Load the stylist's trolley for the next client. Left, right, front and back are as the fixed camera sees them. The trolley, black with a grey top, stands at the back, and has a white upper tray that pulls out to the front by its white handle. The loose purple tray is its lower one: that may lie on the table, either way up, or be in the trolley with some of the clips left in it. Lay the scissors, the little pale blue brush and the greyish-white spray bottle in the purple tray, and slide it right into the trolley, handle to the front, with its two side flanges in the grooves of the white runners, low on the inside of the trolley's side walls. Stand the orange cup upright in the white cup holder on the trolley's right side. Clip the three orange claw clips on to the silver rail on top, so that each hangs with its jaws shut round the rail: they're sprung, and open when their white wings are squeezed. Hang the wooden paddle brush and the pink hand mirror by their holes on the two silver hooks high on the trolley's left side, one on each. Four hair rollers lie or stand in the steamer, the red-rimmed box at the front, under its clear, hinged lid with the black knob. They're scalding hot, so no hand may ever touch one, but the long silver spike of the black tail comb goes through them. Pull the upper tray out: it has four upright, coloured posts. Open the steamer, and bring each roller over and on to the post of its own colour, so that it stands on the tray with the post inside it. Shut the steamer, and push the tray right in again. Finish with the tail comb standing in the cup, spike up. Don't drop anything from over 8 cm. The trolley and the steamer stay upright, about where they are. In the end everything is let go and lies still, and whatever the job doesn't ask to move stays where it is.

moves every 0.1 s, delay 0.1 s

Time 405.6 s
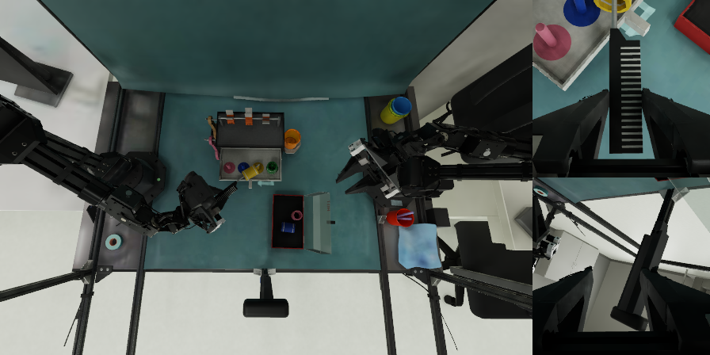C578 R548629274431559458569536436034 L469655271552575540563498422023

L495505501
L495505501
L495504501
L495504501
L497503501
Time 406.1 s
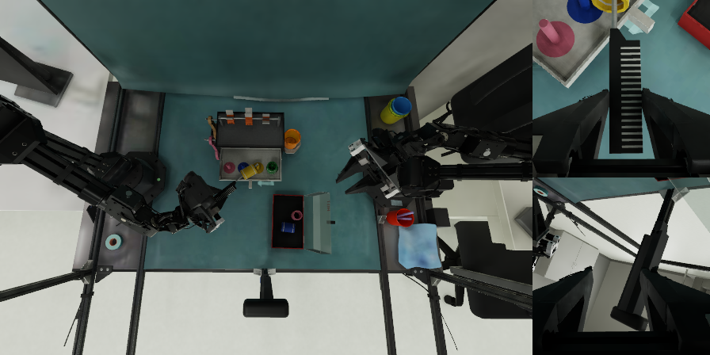C578 R548629274431559458569536436034 L468655271552575541563499423023

L499502500
hold
hold
hold
hold
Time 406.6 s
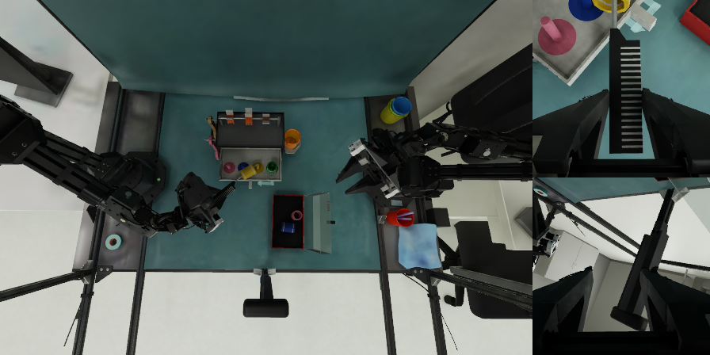C578 R548629274431559458569536436034 L468656271552575541563499422023

hold
hold
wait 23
L501492502495500506490
L503484503491501512490
L508474506486498514490
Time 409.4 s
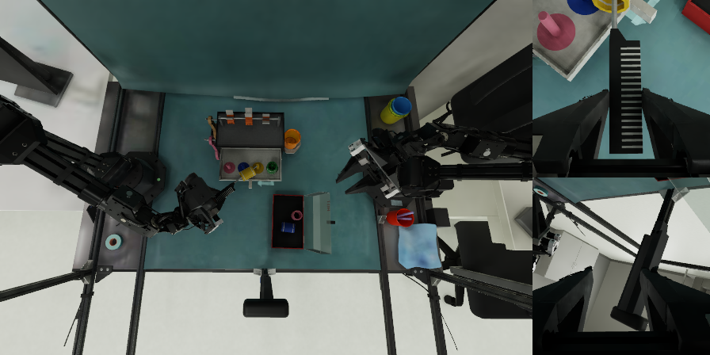C578 R548629274431559458569536436034 L467656271547579539561502421023

L510470507484497514490
L510469507483497514490
L510470508484496515490
L512471508484497516490
L513471507484498516490
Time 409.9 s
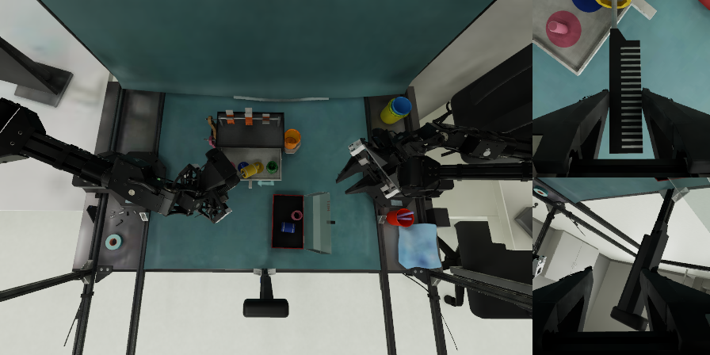C578 R548629274431559458569536436034 L470645274525594521562502421023

L515472508484498515490
L515473510484498515490
L517474511484498515490
L517474512484498515490
L517476512485498515490
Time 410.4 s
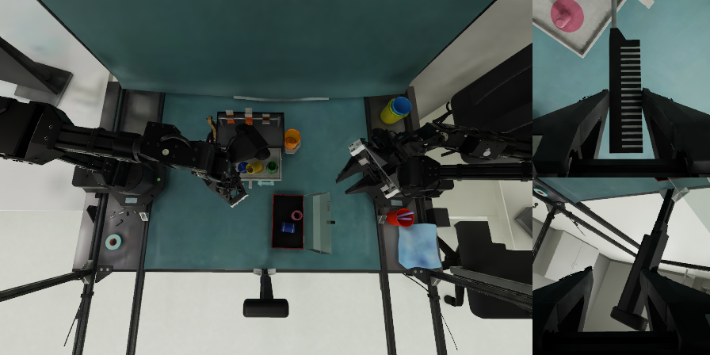C578 R548629274431559458569536436034 L475634278499600500562501422023

L517478512485498515490
L510471507489499510490
L502464502492499505490
L499471498496500500490
L500483499
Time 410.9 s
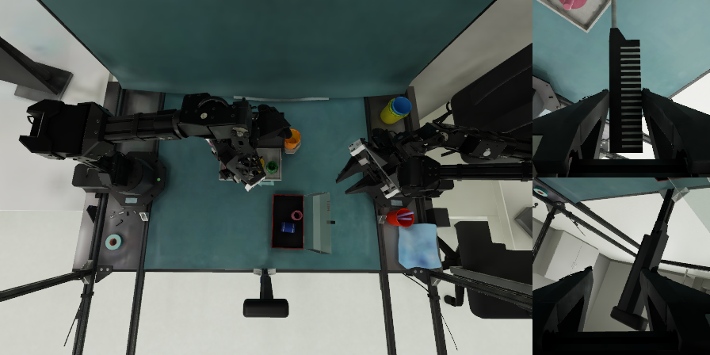C578 R548629274431559458569536436034 L479625282480597485563501422023

L501492499
L502494499
L502494499
L502494499
L500495499
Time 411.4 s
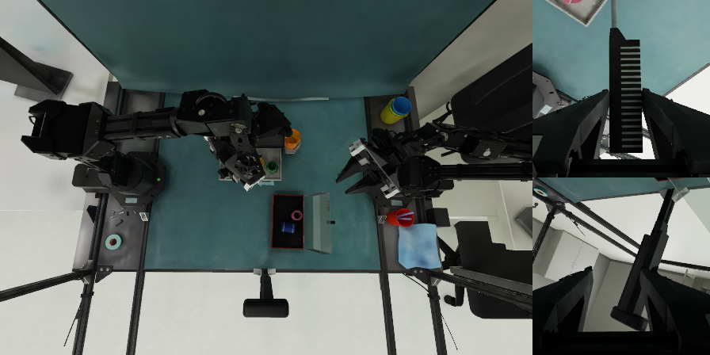C578 R548629274431559458569536436034 L479623281480597484563500422023

L500496500
L500497500
L500497500
L500498501
L499498501
L499498501
L499498501
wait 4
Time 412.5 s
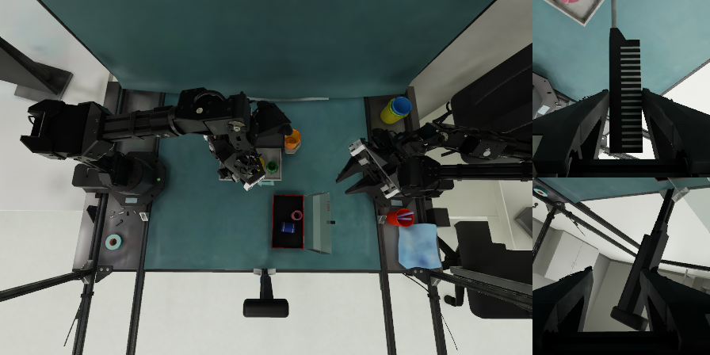C578 R548629274431559458569536436034 L479622281482597483563499422023

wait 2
L499506493501506495490
L497511485503511489490
L496518478504515485490
L495522474505517484490
L495527474505517484490
L496529476506517484490
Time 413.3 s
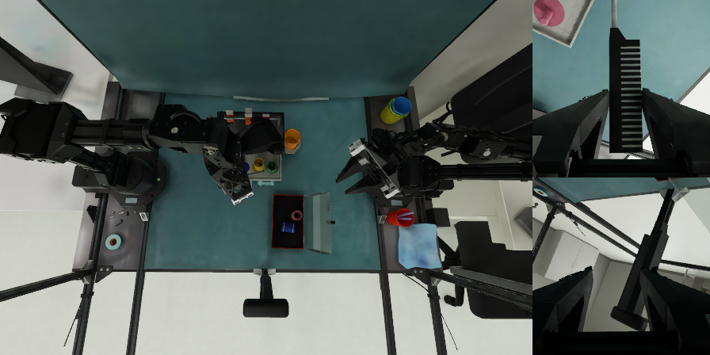C578 R548629274431559458569536436034 L478626275499599489549491413023

L495533477506517485490
L496534476505517485490
L496537476505517485490
L496540477506517484490
L496529483504512490490
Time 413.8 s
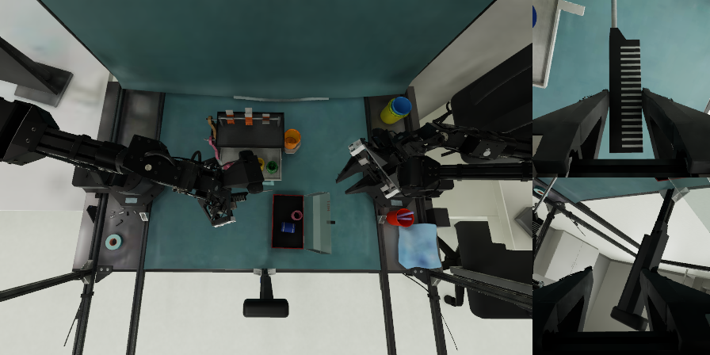C578 R548629274431559458569536436034 L477639266522597495526489404023

L497530484504512491490
L496535483505513489490
L497531485505512491490
L496533482504512491490
L496537483505512489490
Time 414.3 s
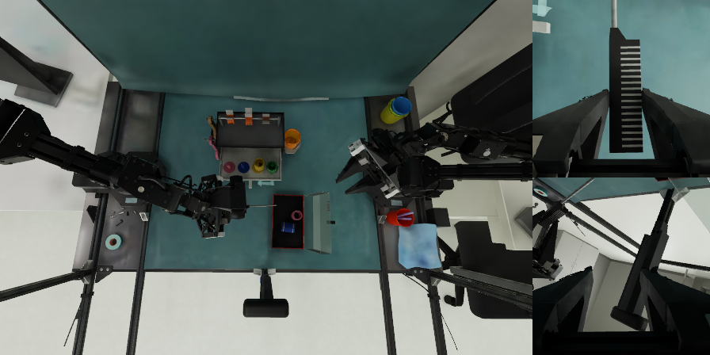C578 R548629274431559458569536436034 L475650260537593495508492401023

L497535484504511490490
L496537483504512491490
L496538486504510492490
L496539488504510494490
L495534489504509496490
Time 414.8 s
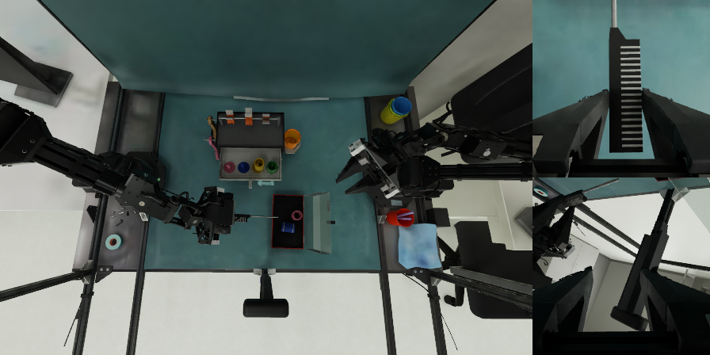C578 R548629274431559458569536436034 L475662254552585494495496400023

L495529493504506499490
L495527495503504501490
L495526495502504501490
L495524496502504501490
L495522496502504502490
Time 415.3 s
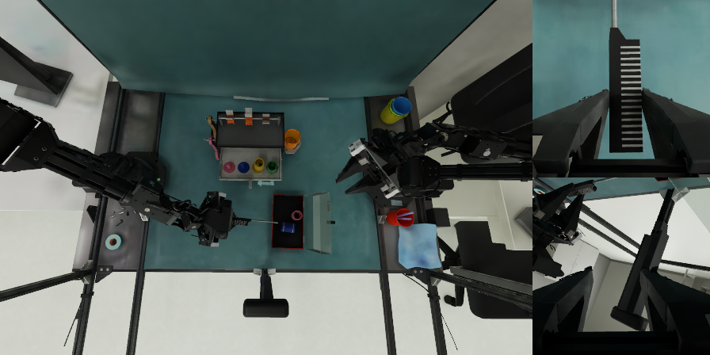C578 R548629274431559458569536436034 L475670252556583492490498401023

L495521497502503502490
L494521497502503503490
L494520497502503502490
L493519497502502503490
L494516497502503503490
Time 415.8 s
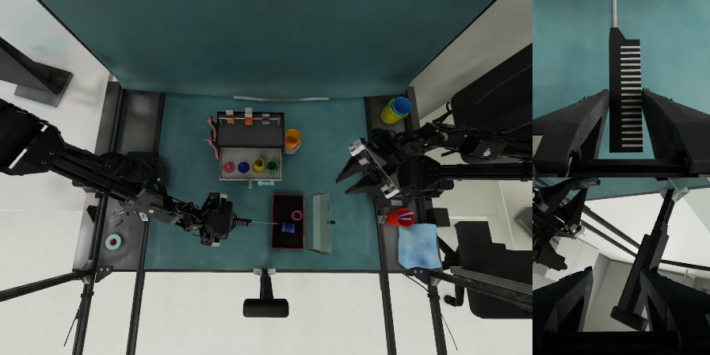C578 R548629274431559458569536436034 L475674252557582492489498401023

L494514497503503503490
L494513497502502503490
L494513498502502503490
L494512499502502503490
L494512498502502502490
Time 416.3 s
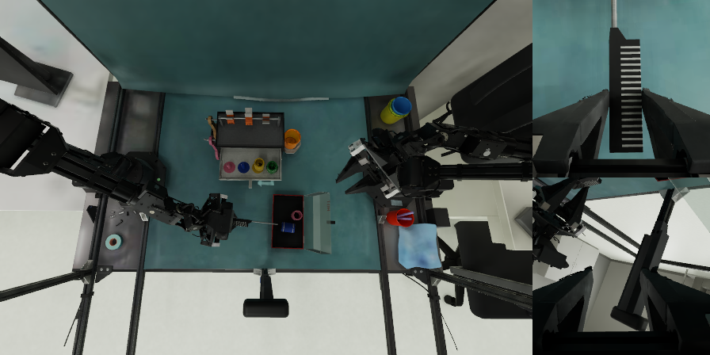C578 R548629274431559458569536436034 L475675252556582492488498401023

L495509498
L497505499
L499503500
hold
hold
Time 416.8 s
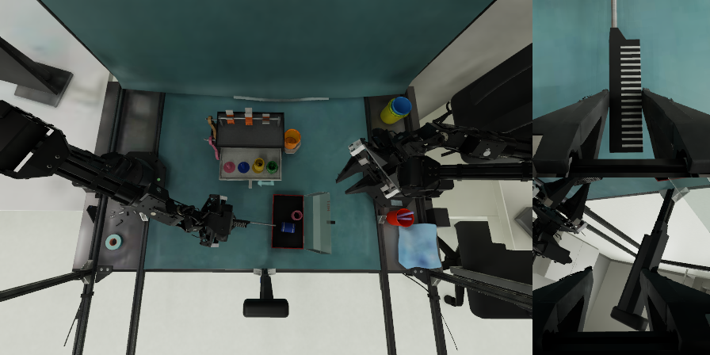C578 R548629274431559458569536436034 L474677251555583492487500401023

hold
hold
L510501499
L520503497
L530501496500500501490
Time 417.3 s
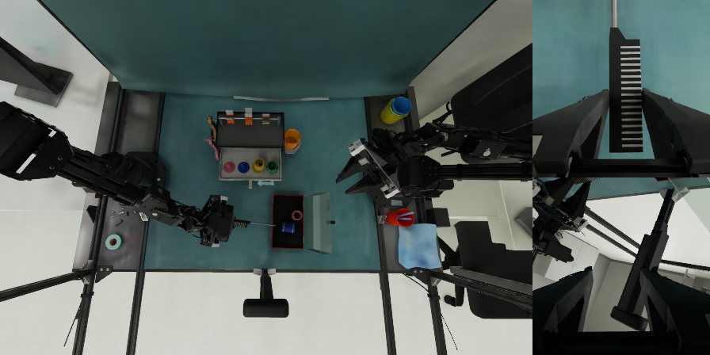C578 R548629274431559458569536436034 L475679251554584492486500401023

L534499497
L525498500
L523497500
L523497499
L523497500
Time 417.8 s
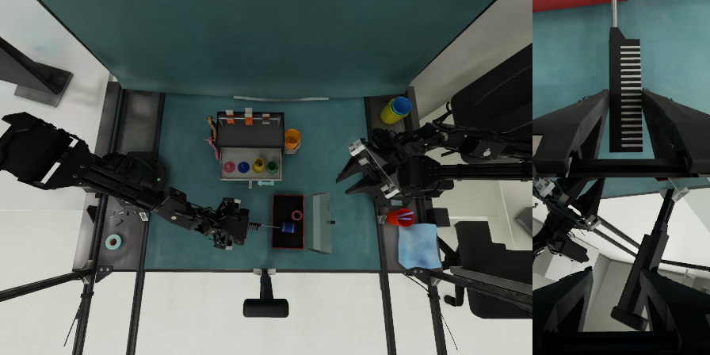C578 R548629274431559458569536436034 L484681249552585492485500401023

L517496501
L515496501
L515496501
L515496502
L515496502
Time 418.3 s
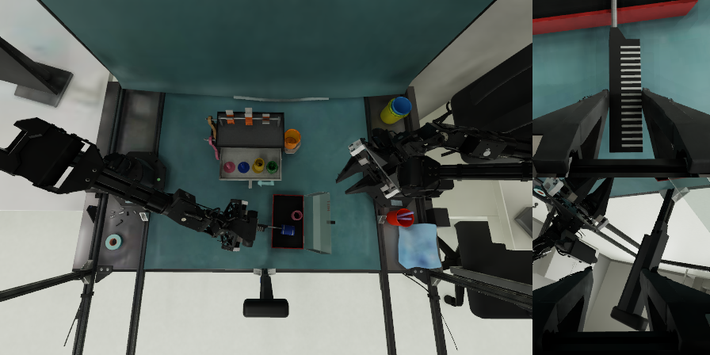C578 R548629274431559458569536436034 L489681248552585492485500401023

L514497502
L514496502
L512496503
L510495504
L508495504
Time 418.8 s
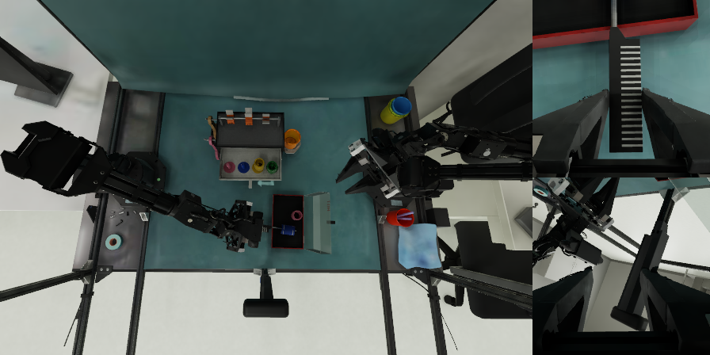C578 R548629274431559458569536436034 L493682247552585492485500401023

L507495504
L506495504
L506495504
L506495504
L505496503
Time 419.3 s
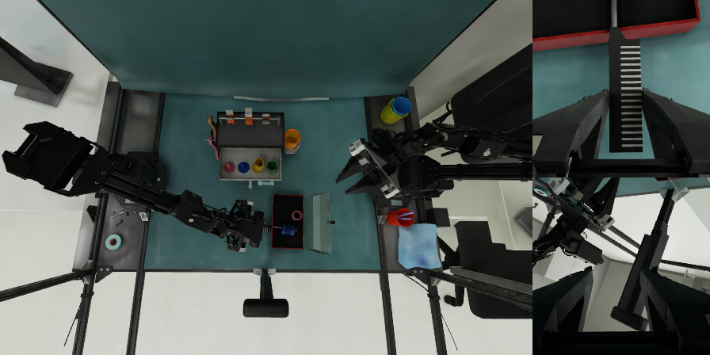C578 R548629274431559458569536436034 L493682248552585492486500401023

L503497501
L502497500
hold
L501498499
hold
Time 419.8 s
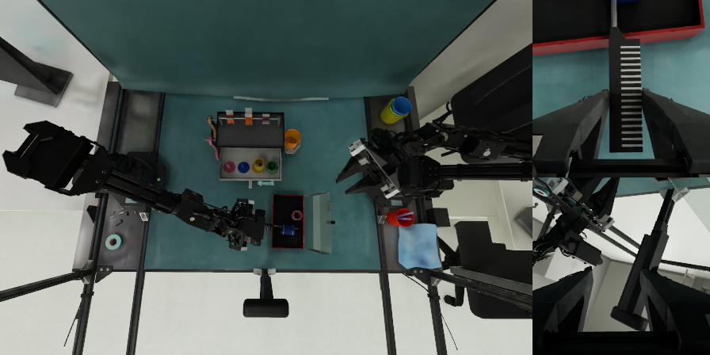C578 R548629274431559458569536436034 L494681249553584493486500401023

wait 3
L500489500499500494490
L499479500498500487490
L495474500498500485490
L493475499499502485490
L481478504501496491490
L471479510502490496490
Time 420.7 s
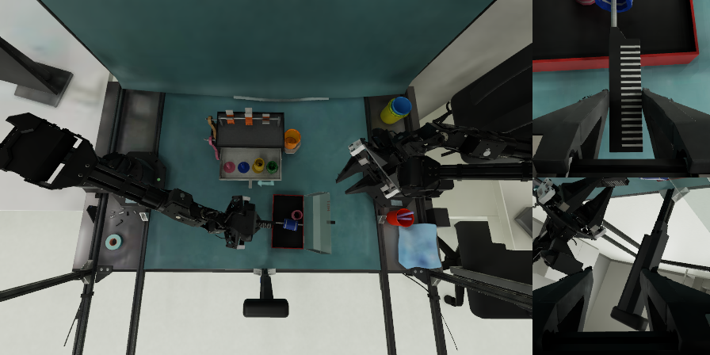C578 R548629274431559458569535436034 L495672251567574493492498400023

L472485511502489499490
L470488513501487500490
L467488516501484501490
L472490514501487501490
L471490515501486502490
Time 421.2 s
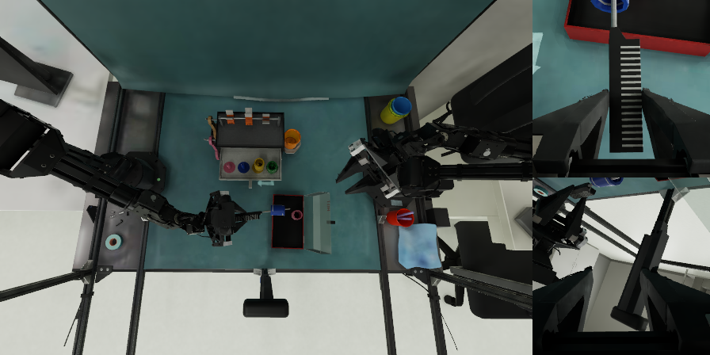C578 R548629274431559458569535436034 L483664256569572508513498401023

L467489518501483502490
L471492515501486502490
L470491514501486502490
L468490517501484502490
L472491515501486502490
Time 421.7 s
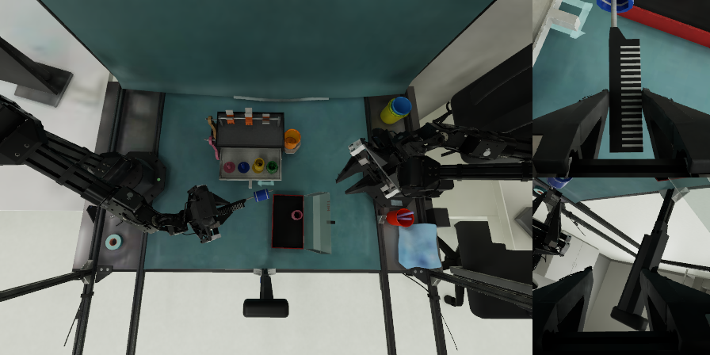C578 R548629274431559458569535436034 L472658263564573523536498407023

L474494514501488502490
L475496514502488502490
L476496512502489502490
L480497510502491502490
L485500507502494502490
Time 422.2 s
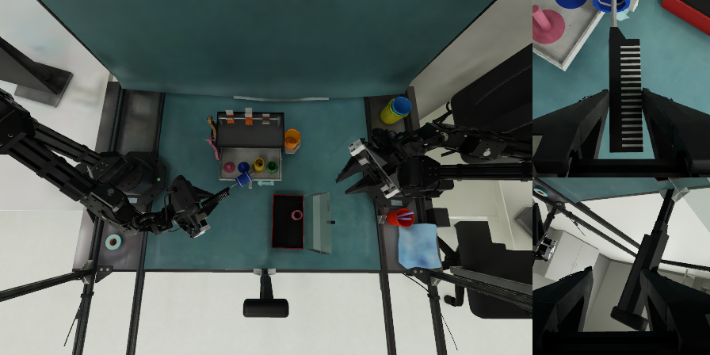C578 R548629274431559458569535436034 L462653268557575534553497415023

L488505506502496502490
L490509505502497502490
L490511505502497502490
L490511505503497502490
L490510505503497501490
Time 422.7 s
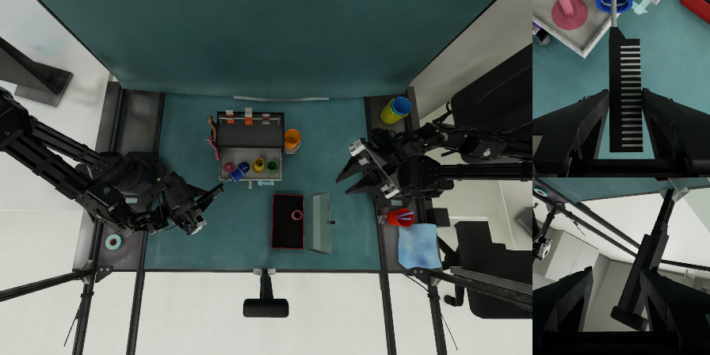C578 R548629274431559458569535436034 L458654270554575537560497420023

L491510504503497501490
L492509505503498501490
L495507504503499501490
L496507502503500502490
L497505502503501501490
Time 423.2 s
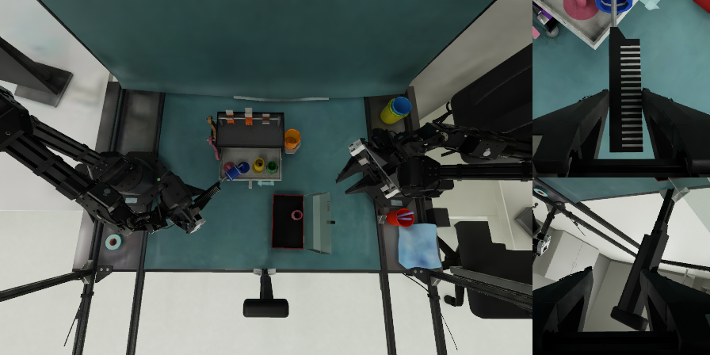C578 R548629274431559458569535436034 L456655271552576539563497422023

L497505502503501501490
L497505502503501501490
L497505502503501501490
L498504501
L499503501
L500502501
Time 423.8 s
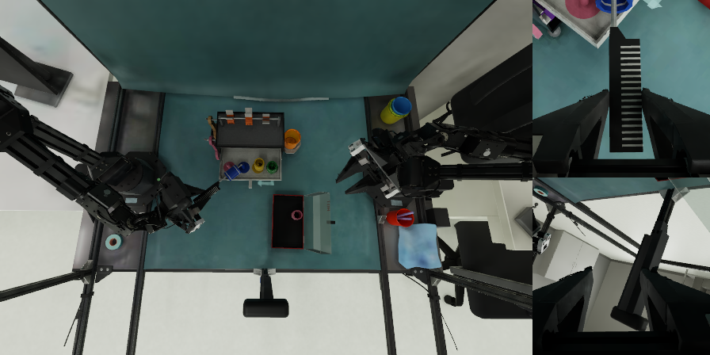C578 R548629274431559458569535436034 L455656271552575540562499422023

L500502500
hold
hold
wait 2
L502491502495500506490
L503483503490499513490
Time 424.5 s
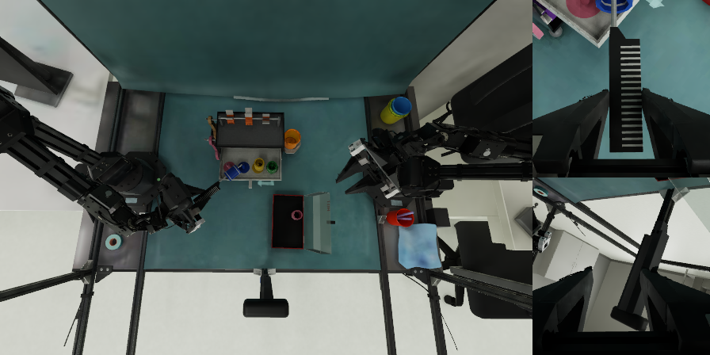C578 R548629274431559458569535436034 L455657271551576541562501421023

L508473505485498515490
L510470506483497515490
L510469506483497515490
L511469507483496515490
L512470508483496516490
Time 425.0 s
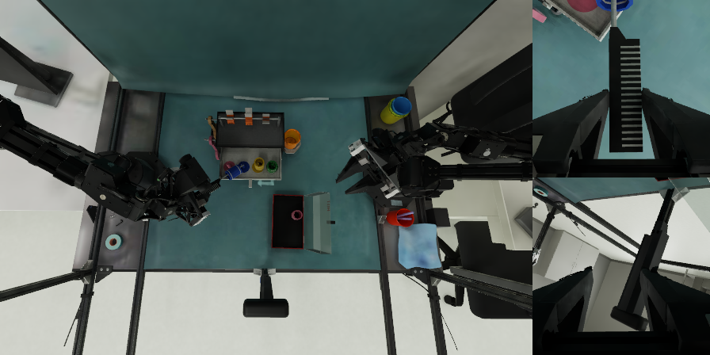C578 R548629274431559458569535436034 L457647273530592525560502420023

L513471507484497516490
L514472508484498516490
L515473509484498515490
L517474509483498515490
L517474510484498515490
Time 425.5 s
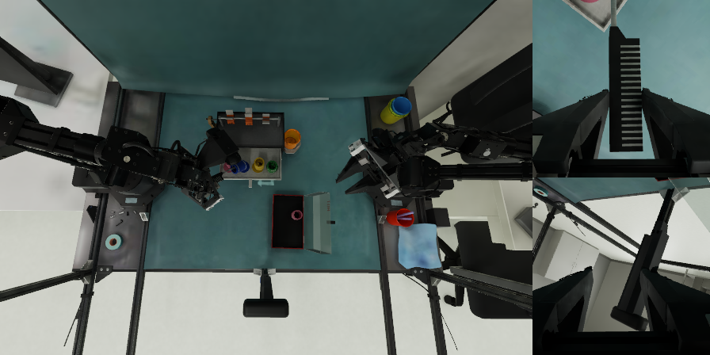C578 R548629274431559458569535436034 L462637278504600504562501421023

L517476511484498516490
L518478512484498516490
L510470507488499510490
L502462501492499505490
L499469497496500500490
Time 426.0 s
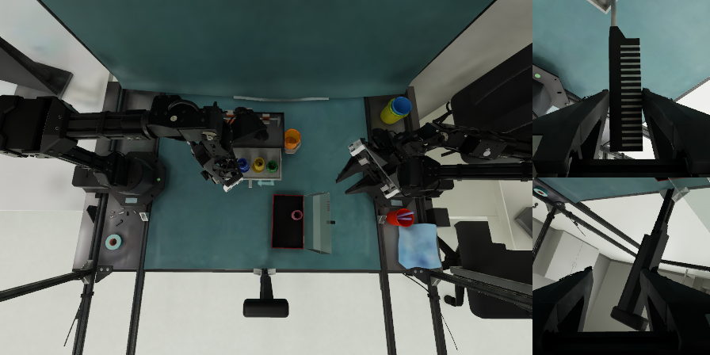C578 R548629274431559458569535436034 L467627282480597485563501423023

L501482497497500498490
L502491498498500497490
L502493498498500497490
L502493498498500497490
L502493498498500497490
